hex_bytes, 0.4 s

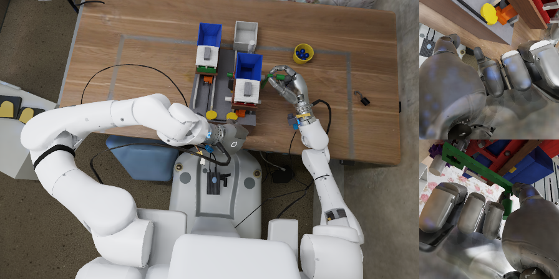R 206 800 381, -96 -18 20, -19 -11 -98, 10, tips -56 -151 233, -55 -170 233, -29 -143 139, -8 -144 134, 11 -149 126. L 43 820 182, -8 82 57, 98 17 -11, 28, tips -64 148 220, -63 185 221, -33 153 124, -12 156 120, 8 161 112. Camera 1037, 0 98 20, 100 0 0

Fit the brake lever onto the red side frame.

7FC7FE8338177FE84DFFF800800800800800800800800800800800800800800800800800800800800800AE3800800800800800800800800800800800800800800800
